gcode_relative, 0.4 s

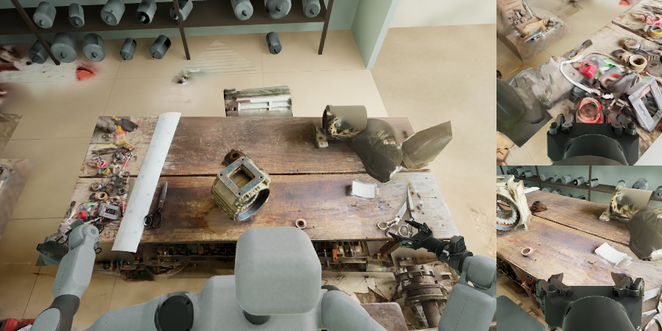R 297 -567 196, 69 40 -60, 50 -86 1, 89. L 400 749 28, 44 44 -79, 69 -72 -1, 43. Camera -96 3 1285, 55 1 -84, -3 -100 -3

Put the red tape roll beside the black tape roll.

T2 G91 G1 X20.3 Y-42.1 Z53.2 A0.0 B0.0 C0.1 S0.0
